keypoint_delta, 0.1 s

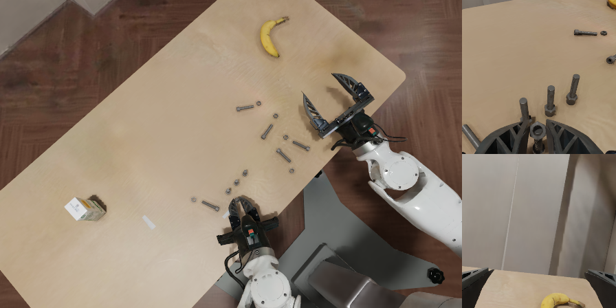R 206 710 323, -62 -11 78, 78 -16 60, 79. L 8 831 66, -25 55 80, 96 1 29, 12. Camera 892, -1 97 23, 100 1 0

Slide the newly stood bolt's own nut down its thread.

L500501502493500499505500503
